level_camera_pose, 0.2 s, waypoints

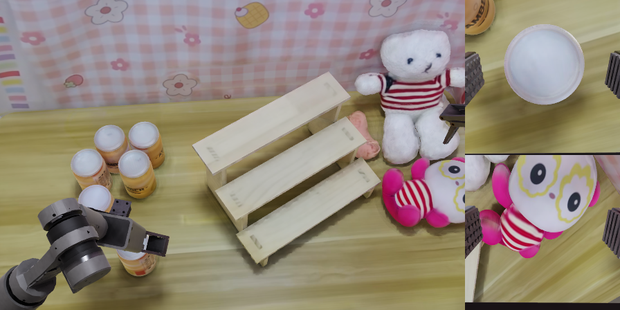R 416 784 449, 0 100 -2, 76 -2 -65, 81. L -175 854 314, 6 96 26, 98 -1 -20, 81. Camera 957, 0 87 50, 100 0 0
R604696362500600498576498435081 L456713328506596526598499480081

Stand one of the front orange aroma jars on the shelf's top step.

L456715328505597525598500480081
